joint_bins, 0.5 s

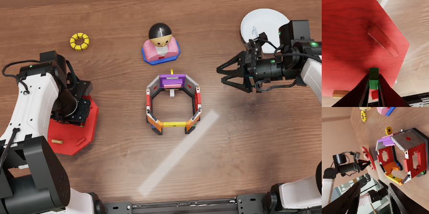R joints -3 95 72 -58 -62 23, 332 -116 206, 15 86 -48, -28 -43 -86, 40. L joints 9 97 68 -69 2 22, 265 286 91, -11 -7 -99, -21 -97 10, 12. Camera 30 52 850, 33 0 -94, -6 -100 -2

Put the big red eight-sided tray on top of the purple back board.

128 128 128 128 128 128 108 124 105 141 120 169 139 0
